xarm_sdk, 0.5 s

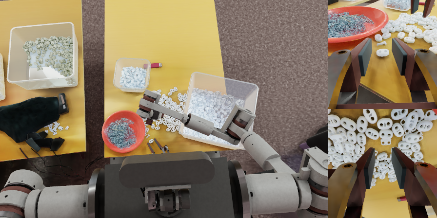R 383 28 51, 29 -13 -95, 37 93 -1, 24. L 239 51 33, 81 44 -39, 48 -88 0, 30. Camera 4 3 1302, 30 -1 -95, -6 -100 -1
right.set_servo_cartesian([382.7, 27.9, 51.0, -179.3, 18.7, 158.3])
right.set_gripper_position(256)
left.set_servo_cartesian([238.9, 51.2, 33.5, -179.5, -67.3, 28.0])
left.set_gripper_position(322)

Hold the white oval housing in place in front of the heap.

right.set_servo_cartesian([384.3, 30.1, 44.9, -179.7, 19.2, 159.2])
right.set_gripper_position(250)
left.set_servo_cartesian([238.8, 50.1, 33.7, -179.6, -67.3, 27.9])
left.set_gripper_position(315)
